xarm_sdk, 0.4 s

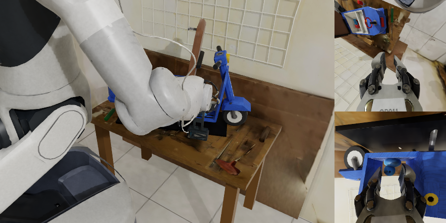R 484 -152 84, 64 40 -65, -53 85 1, 47. L 271 298 312, 15 -41 -90, -55 72 -42, 20. Camera -219 -780 684, 54 64 -55, 76 -65 0
right.set_servo_cartesian([483.6, -152.0, 84.4, 179.6, 49.1, -148.2])
right.set_gripper_position(316)
left.set_servo_cartesian([270.7, 297.6, 311.9, -155.0, -7.1, -145.7])
left.set_gripper_position(137)

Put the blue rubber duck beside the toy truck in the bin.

right.set_servo_cartesian([485.1, -150.9, 89.0, 179.5, 43.1, -149.3])
right.set_gripper_position(326)
left.set_servo_cartesian([270.7, 297.7, 311.8, -155.0, -7.2, -145.7])
left.set_gripper_position(136)
